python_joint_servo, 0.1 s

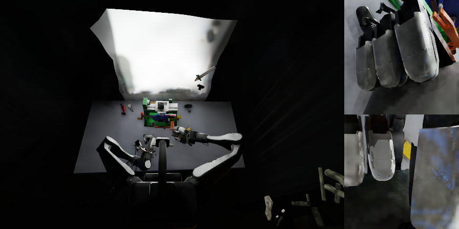R joints -38 -60 49 -36 -39 129, 415 -78 87, 89 45 -8, 2 13 99, 14, tips 40 94 67, 43 53 72, 26 76 4, 40 74 -8, 53 73 -26. L joints 61 -91 51 130 82 20, 350 180 34, 38 59 -71, 79 -61 -9, 88, tips 30 -133 73, 32 -18 78, 20 -73 12, 33 -72 -2, 47 -71 -16. Camera -172 -18 1301, 51 -3 -86, -1 -100 2
right.servo_j([-0.668, -1.046, 0.858, -0.621, -0.681, 2.257])
right.gripper.move(0.014)
right.move_thumb(0.040, 0.094, 0.067)
right.move_index(0.043, 0.053, 0.072)
right.move_middle(0.026, 0.076, 0.004)
right.move_ring(0.040, 0.074, -0.008)
right.move_little(0.053, 0.073, -0.026)
left.servo_j([1.070, -1.593, 0.887, 2.275, 1.432, 0.354])
left.gripper.move(0.088)
left.move_thumb(0.030, -0.133, 0.073)
left.move_index(0.032, -0.018, 0.078)
left.move_middle(0.020, -0.073, 0.012)
left.move_ring(0.033, -0.072, -0.002)
left.move_little(0.047, -0.071, -0.016)

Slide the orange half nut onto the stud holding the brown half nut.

right.servo_j([-0.659, -1.047, 0.865, -0.609, -0.683, 2.238])
right.gripper.move(0.000)
left.gripper.move(0.094)
left.move_thumb(0.030, -0.132, 0.073)
left.move_index(0.032, -0.019, 0.078)
